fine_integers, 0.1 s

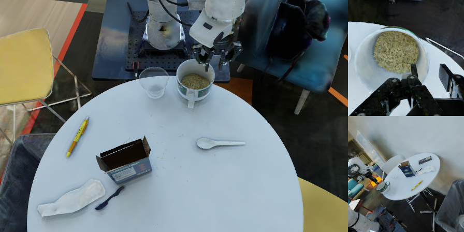R 345 159 121, -2 2 -100, -4 100 2, 36. Camera 814 39 725, -45 0 -89, 0 100 0
34490,15935,12138,625,-31229,-315,3599

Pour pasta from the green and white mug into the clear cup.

34658,16611,12224,28,-31384,72,3593
